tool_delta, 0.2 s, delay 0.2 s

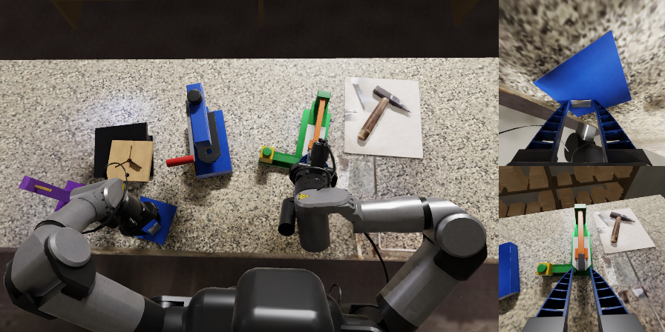R 144 900 282, 15 69 71, 98 1 -21, 31. L -358 1060 112, 17 97 -18, 72 0 70, 48. Camera 1083, -4 96 28, 100 4 0

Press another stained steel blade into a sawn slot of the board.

R500500500500500500501 L500500507500500500501
